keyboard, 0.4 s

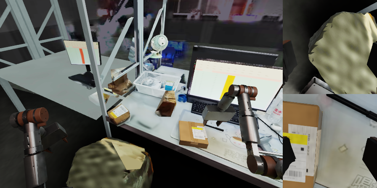R 428 614 594, 0 98 21, 100 1 -7, 72. L -442 612 441, 1 95 31, 76 -21 61, 72. Base. Camera 721, 0 55 83, 100 1 0

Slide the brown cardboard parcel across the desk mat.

R> a68 r6 w22 k6 e7 j1
